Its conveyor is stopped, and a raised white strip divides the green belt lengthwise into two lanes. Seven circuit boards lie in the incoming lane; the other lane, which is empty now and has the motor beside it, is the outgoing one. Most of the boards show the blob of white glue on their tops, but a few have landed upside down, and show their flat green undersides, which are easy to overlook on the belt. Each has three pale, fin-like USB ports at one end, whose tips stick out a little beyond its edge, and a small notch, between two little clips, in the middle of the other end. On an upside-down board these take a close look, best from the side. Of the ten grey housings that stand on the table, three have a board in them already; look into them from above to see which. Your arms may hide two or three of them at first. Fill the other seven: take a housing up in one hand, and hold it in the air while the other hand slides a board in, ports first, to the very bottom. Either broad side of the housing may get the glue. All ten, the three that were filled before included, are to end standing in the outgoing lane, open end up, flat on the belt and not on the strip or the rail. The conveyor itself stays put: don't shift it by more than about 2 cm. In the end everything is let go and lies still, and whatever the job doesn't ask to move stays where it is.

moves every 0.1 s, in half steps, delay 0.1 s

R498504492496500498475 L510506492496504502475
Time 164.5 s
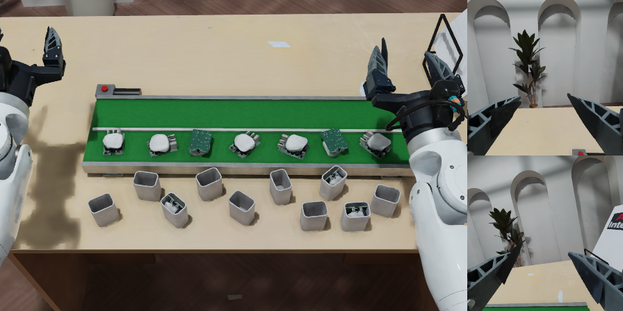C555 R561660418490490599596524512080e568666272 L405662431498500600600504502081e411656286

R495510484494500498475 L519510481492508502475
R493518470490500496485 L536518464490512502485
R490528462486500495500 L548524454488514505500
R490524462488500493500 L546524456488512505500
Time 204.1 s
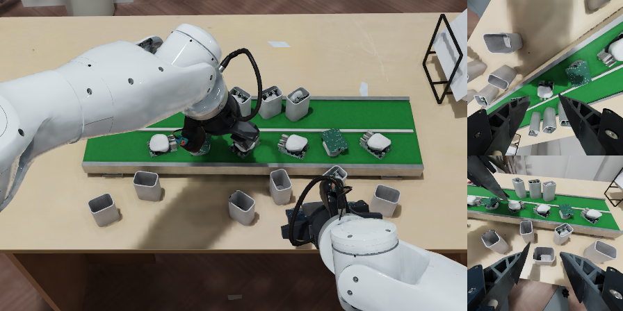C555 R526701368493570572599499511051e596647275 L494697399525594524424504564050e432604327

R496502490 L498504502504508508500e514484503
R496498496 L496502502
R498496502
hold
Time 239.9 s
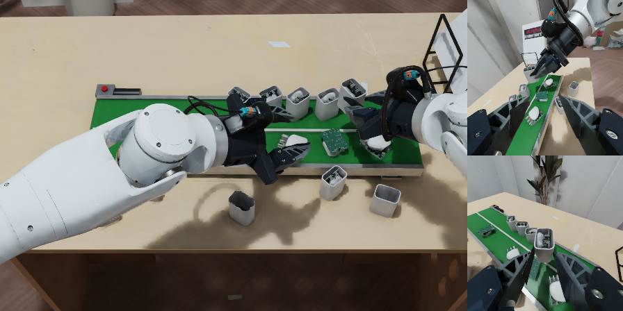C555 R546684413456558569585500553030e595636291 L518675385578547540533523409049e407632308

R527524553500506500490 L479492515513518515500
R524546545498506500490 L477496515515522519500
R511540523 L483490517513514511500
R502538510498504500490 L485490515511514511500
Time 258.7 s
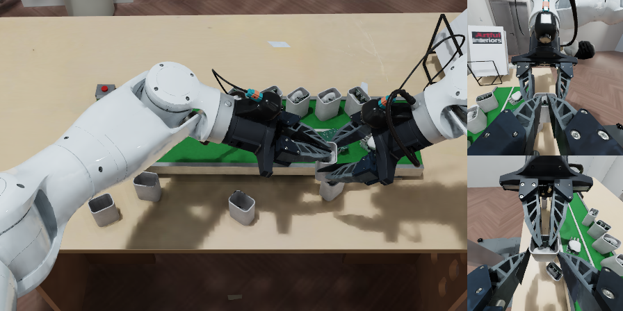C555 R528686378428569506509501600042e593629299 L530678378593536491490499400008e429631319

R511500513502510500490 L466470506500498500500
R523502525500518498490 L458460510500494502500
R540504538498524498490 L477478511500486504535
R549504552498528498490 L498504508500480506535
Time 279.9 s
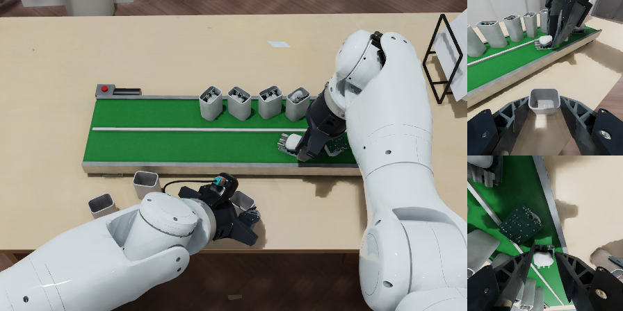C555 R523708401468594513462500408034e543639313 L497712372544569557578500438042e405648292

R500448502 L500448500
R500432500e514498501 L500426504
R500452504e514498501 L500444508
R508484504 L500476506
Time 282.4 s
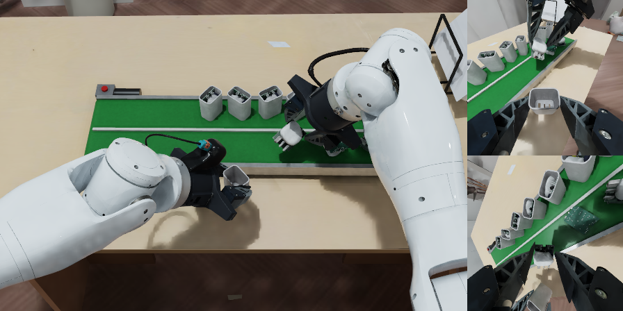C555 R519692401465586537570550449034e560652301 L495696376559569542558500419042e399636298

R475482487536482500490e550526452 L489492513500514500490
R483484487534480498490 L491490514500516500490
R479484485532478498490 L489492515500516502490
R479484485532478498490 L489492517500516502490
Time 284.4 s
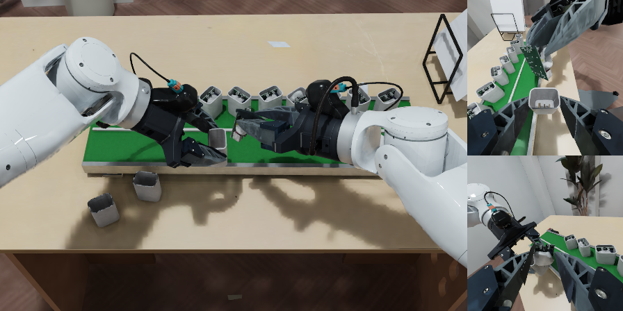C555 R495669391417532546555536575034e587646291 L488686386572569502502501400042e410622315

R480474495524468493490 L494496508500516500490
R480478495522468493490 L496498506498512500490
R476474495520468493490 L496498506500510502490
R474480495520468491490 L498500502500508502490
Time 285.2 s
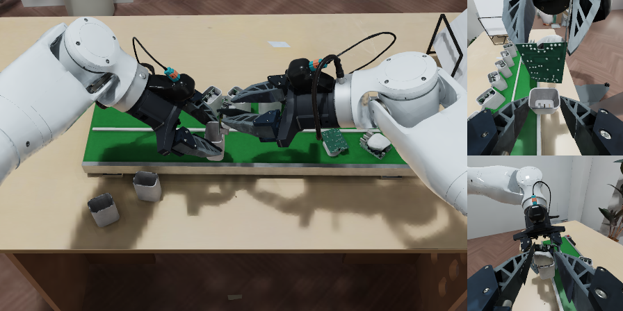C555 R488663389407532518523510597034e580636305 L487685388572569494491501400042e417621319

R480500501510482494490
R484496501508486494490
R484496501508486496490
R482498501508484496490
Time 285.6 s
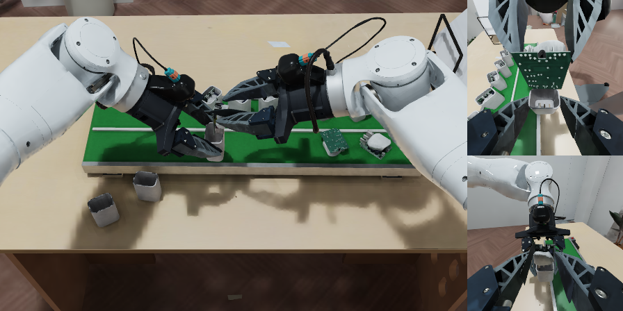C555 R485663389407535510512503599034e576633309 L487685388572569494491500400042e417621319

R486500501506488496490
R492498500
hold
R498500498
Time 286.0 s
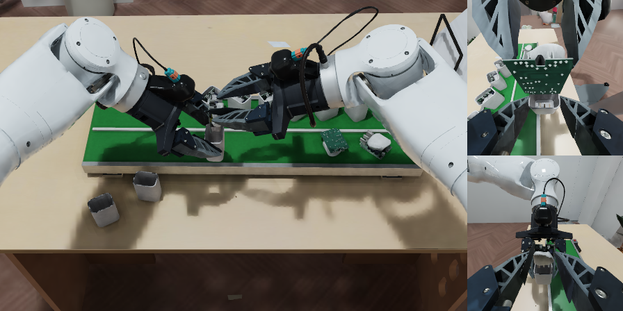C555 R484663389407536506507501600034e573632312 L487685388572569494491500400042e417621319

R498500498
R496500496
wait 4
R498506500
R498512500500502502490
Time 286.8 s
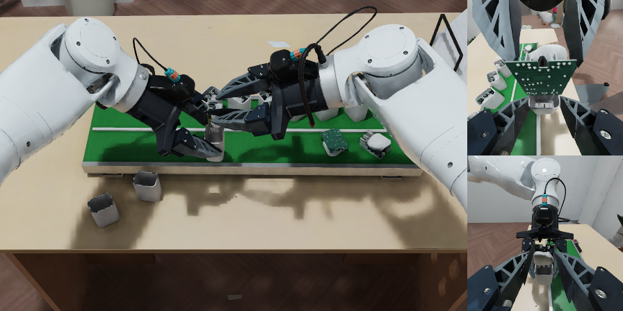C555 R483663389407536506507501600034e572632312 L487685388572569494491500400042e417621319

R500516500500502504490
R500516500
R502514504
R500514502
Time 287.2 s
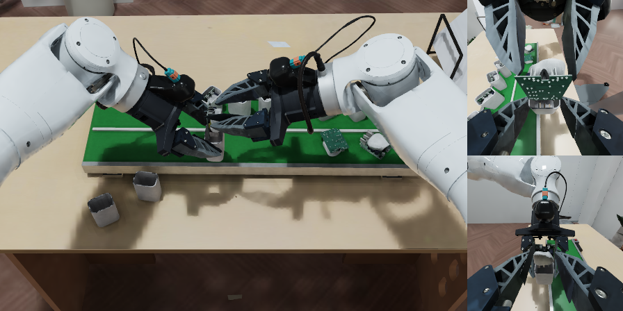C555 R483666389406535507507501600034e572633311 L487685388572569494491500400042e417621319

R500512500
R500514500
R502514502
R502514500
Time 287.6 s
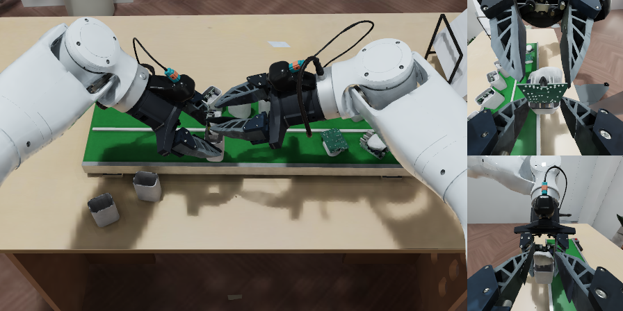C555 R483668389406534507507501600034e571634311 L487685388572569494491500400042e417621319

R502514500
R500516500
R500514500
R500512500
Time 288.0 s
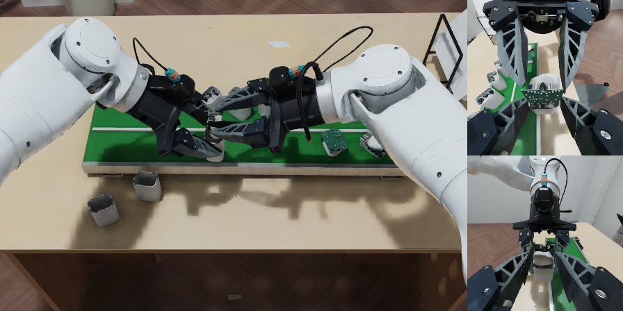C555 R483671389406535507507501600034e570634311 L487685388572569494491500400042e417621319

R502514502
R502514500
R502514500
R500514500
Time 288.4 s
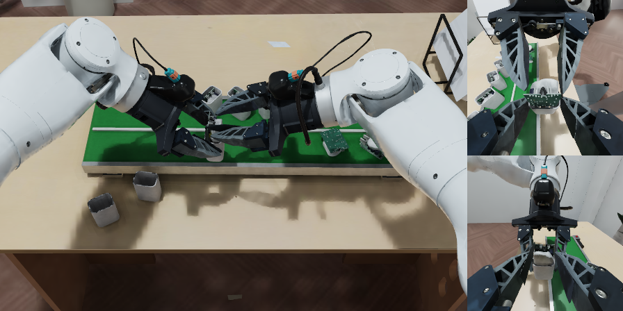C555 R483673389406534507507501600034e569635311 L487685388572569494491500400042e417621319

R500512500
R502514500
R502516500
R502514500
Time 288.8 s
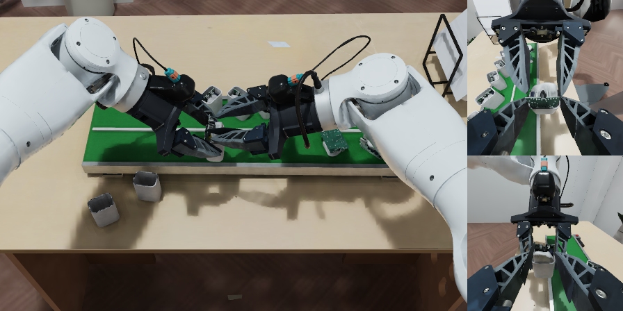C555 R483675389406534507507501600034e568635312 L487685388572569494491500400042e417621319

R500506500500500502514
R502502500500500502508
R502500500500500500507
hold
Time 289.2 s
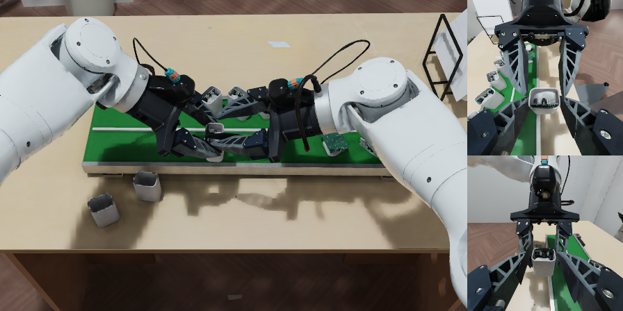C555 R483676389406534507507501600042e567636312 L486685388572570494491500400042e417621319

hold
hold
R500498502500500500478
R498496500500500500478
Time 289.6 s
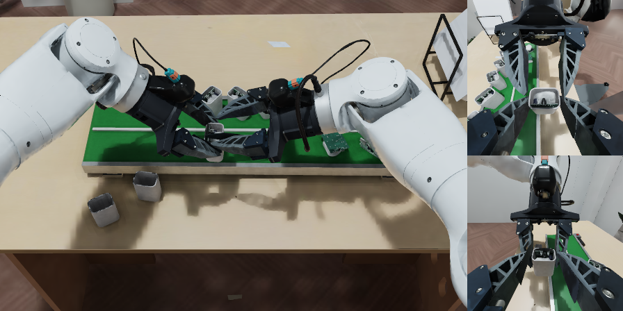C555 R483676389406534507507501600033e567636312 L486685388572570494491500400042e417621319

R496496500500500500475
R494496500500500500486
R496504500500500500493
R496510500
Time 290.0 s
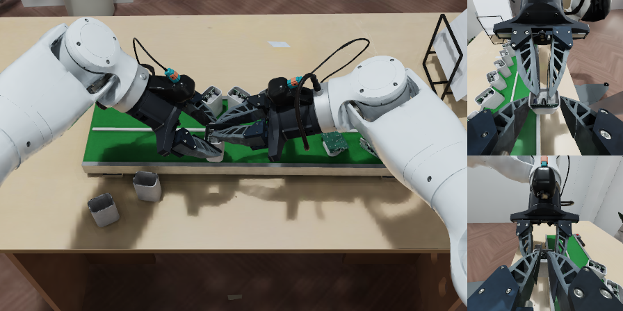C555 R482676389406534507507501600007e567636312 L486685388572569494491500400042e417621319

R496514500
R498518498
R498514498
R498516498
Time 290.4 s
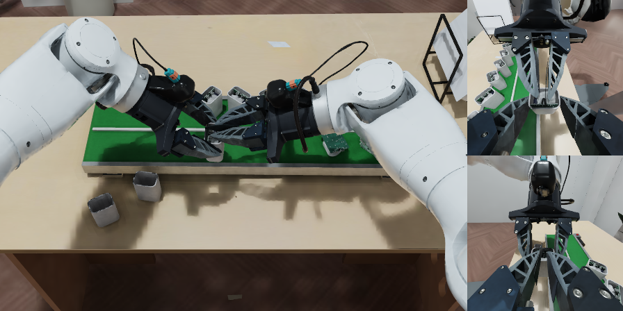C555 R482677389406534507507500600007e566636312 L486685388571570494491500400042e417621319

R500500500
R500500500500500500500 L504496500
L504496500
hold
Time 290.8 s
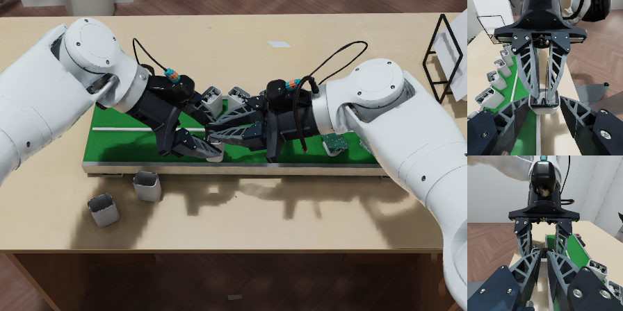C555 R482677389406533507507500600007e565636312 L486685388572569494491500400042e417621319

R500504500
R500504500
R500504498
hold
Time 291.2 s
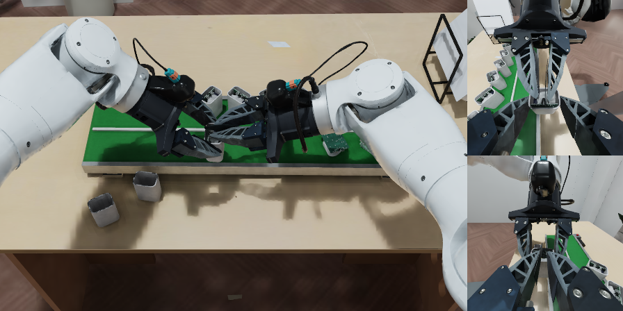C555 R482677389406533507507500600007e566636312 L486685388572570494491500400042e417621319

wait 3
R510492500
R522482497
R540468498504500498500 L492504510500494500490
R552456499506500496500 L487512519500486500490
R548470502515500485540 L476520539498474500490
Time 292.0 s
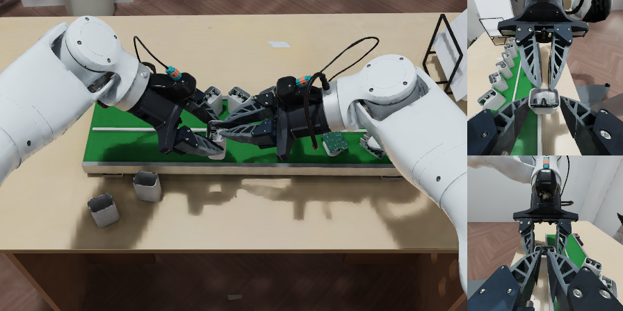C555 R488673389407535507507499600007e572634310 L487685390573569497495501400042e417621319

R540486506525500477540 L466528552498466502490
R532498504531498474530 L463530560498462502490
R534500504531498476511 L463532560498464500490
R520498501519498487500 L474524537498478500490
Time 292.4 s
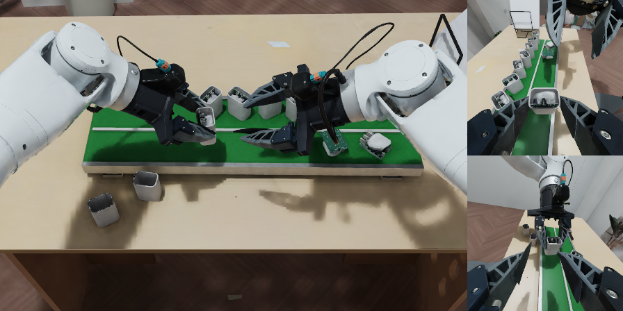C555 R496673390414549515505479598049e580631308 L481689402571569515520501402042e417623318

R522498503519498487500 L476524537498476502490
R526502507527498483500 L471526554500468502490
R520498503521500489500 L476522535498478500490
R520500501521498489500 L476524535498478500490
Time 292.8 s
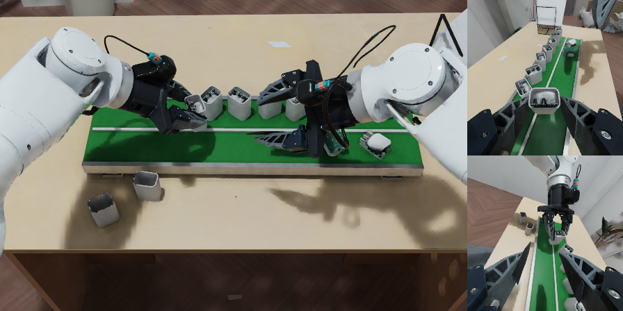C555 R500673391419554522502464593049e586629305 L476692410568569526536501407042e420625319

R526506503527496485500 L470526550498470500490
R522502501519498489500 L476522535498478502490
R520500501522498491500 L479520529498478502490
R522504503527496489500 L478520535500472500490
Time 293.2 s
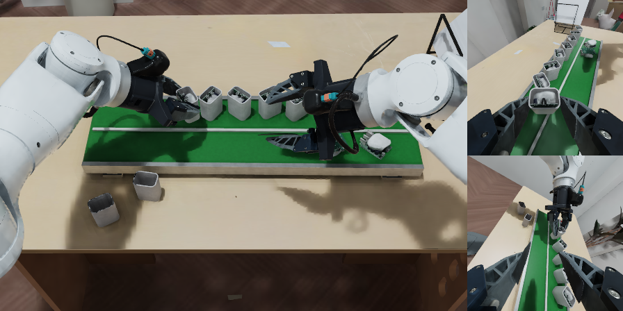C555 R505674392423556530497449586049e590628302 L472695419562569537551501414042e423626320

R520504499522496491500 L481520525498478500490
R518502499522494491500 L485522517498478500490
R516502501524494491500 L487520519500474500490
R516502501522494493500 L489520511498478500490
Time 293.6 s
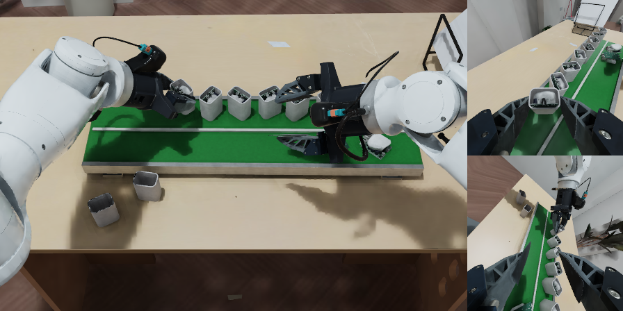C555 R509675393426556537490436576049e594628299 L470697425555568548566501425042e424628319

R510502498516496495500 L492520502498482502490
R508500500512498495500 L494522498498486502490
R506500498510496496500 L498524494498488500490
R504498498508496498500 L496518496498490500490
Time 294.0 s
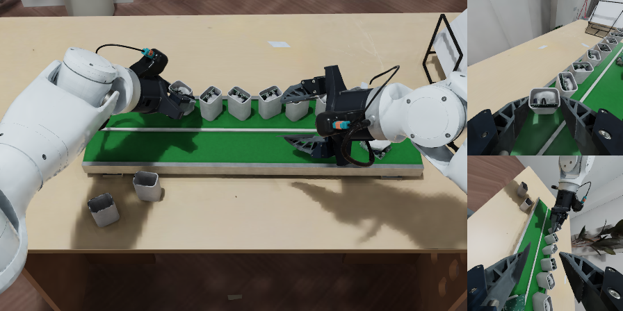C555 R511676393427555541485429569049e595628297 L469700426549569554574500433042e423631317

L496518494
L494520496
L494518496
L496512496
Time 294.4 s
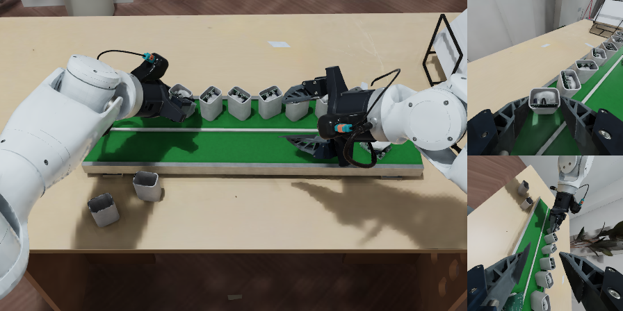C555 R511676393427555541485428568049e596627296 L469702425548569555575500434042e423632317

L496510496
L496508496
L496508496
L496508496
L496506496
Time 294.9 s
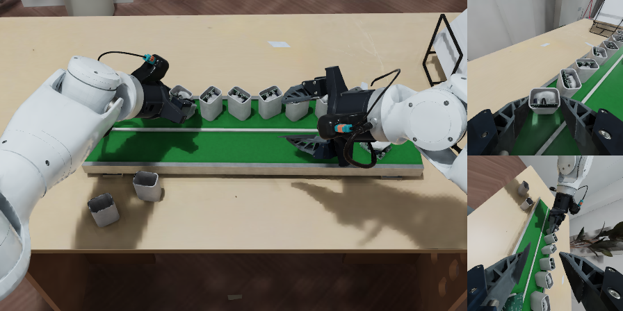C555 R511675393427555541485428568049e596627296 L469703425548569554575500434042e423632317

L496504498
hold
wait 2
R504502502506498496500 L500502500500500500514
R508504504512498491500 L500502500500500500510
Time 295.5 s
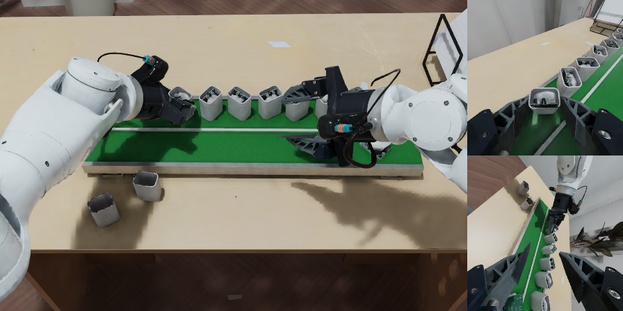C555 R511676393427555542483427566049e596627296 L469703425548569554575500434042e423632317

R518508503521494487500 L500494500500500500509
R526512503529492483500 L502486500
R532516502529490481500 L500466502
R530518501529488481500 L500450504
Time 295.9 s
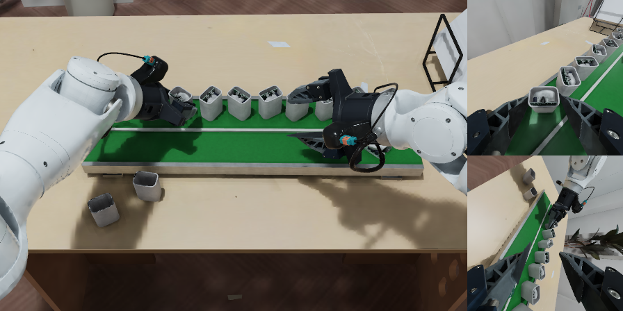C555 R516677394431554548471419550049e598626294 L468702424547570553575500434051e421631316

R532516502529486483500 L500438502
R532518500527484483500 L500438498502496500500
R534518504525484481500 L491452486502488500500
R536518506525482481500 L487468475502482498500
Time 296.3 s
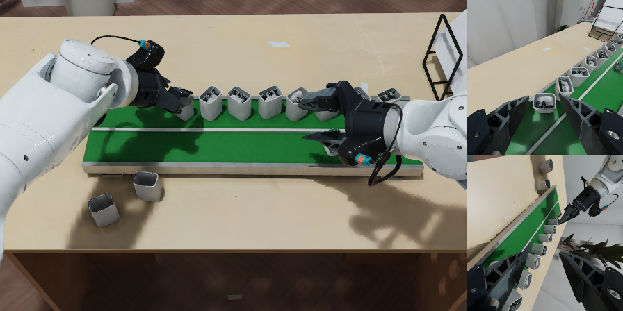C555 R521680395432553552455415528049e600626292 L467691424545570556578500437051e414631313

R536516506525482483500 L478494455502478498500
R536516508523482483500 L473506445502476498500
R536518506521478481500 L469514435500476498500
R536516508521478481500 L469512435500474500500
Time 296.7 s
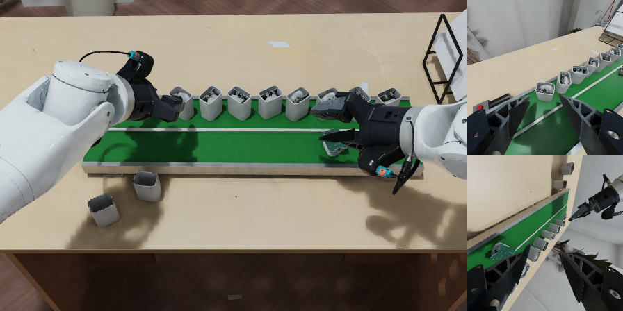C555 R528683395431552550441419504049e601625292 L461691414534569564588500452051e404635303

R532514508519478479500 L469512435500474500500
R530514509517476479500 L471512435500476498500
R531512511517474479500 L467514438500474498500
R533512510515474477500 L469514437500474498500
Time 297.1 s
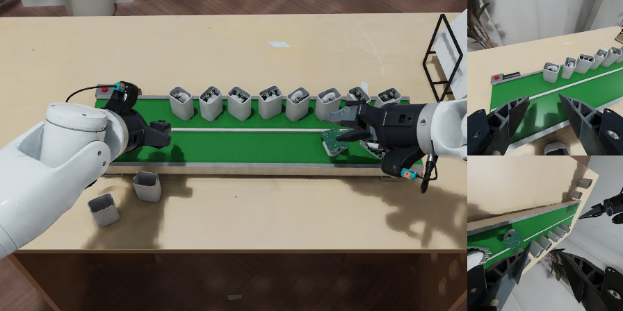C555 R534686396431557545431430482049e600623294 L454694402521569569596501471051e398640292

R532512508513474477500 L471514435500474498500
R531510511511474477500 L469514435500474500500
R533512510509474476500 L469514437498474500500
R531510513507474474500 L471512439498474498500
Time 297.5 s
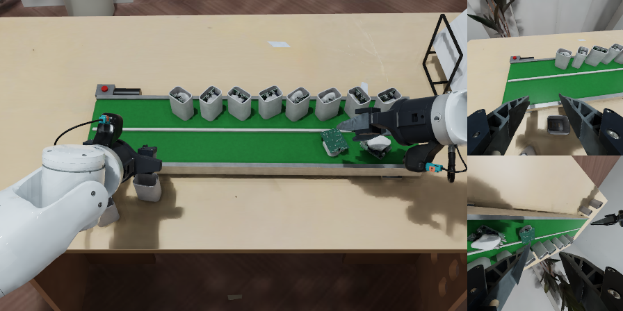C555 R541690396433565535426444462049e597620299 L447697390507569572599501490051e394643282

R531510513505476472500 L473510447500474498500e496518458
R529508513505476472500 L476510451500474500500e502520462
R529508511505478470500 L482510457500474498500
R531508511505478470500 L486508463500474498500
